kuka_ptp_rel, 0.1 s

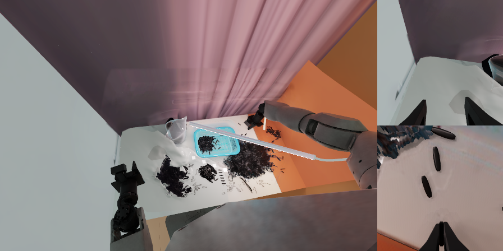R joints -30 -55 61 41 7 28 59, 445 -616 34, -11 24 -96, 99 7 -9, 5. L joints -34 4 -3 -131 2 29 0, 421 192 330, 92 -8 -38, -8 -100 0, 39. Torso joints -126. Base. Head -26 58. Camera 179 27 914, 47 -22 -85, -42 -91 1

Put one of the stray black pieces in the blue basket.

R: PTP_REL {A1 0.71, A2 -1.97, A3 -0.56, A4 2.98, A5 -1.30, A6 -3.64, A7 0.96}
R: GRIP(1.5)
L: GRIP(40.0)
